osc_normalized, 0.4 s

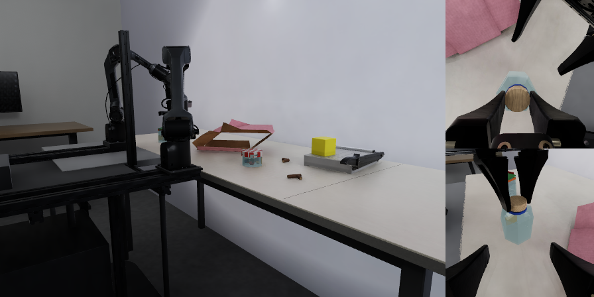R 200 73 67, 33 85 -42, 93 -36 0, 87. L 226 148 104, 1 -15 -99, -98 -19 1, 33. Camera -471 -1174 271, 58 79 -18, 80 -60 -1

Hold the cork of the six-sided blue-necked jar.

[0.000, 0.000, 0.000, 0.000, 0.000, 0.000, -0.76, -0.019, -0.028, -0.059, -0.001, -0.005, -0.020, 1.00]
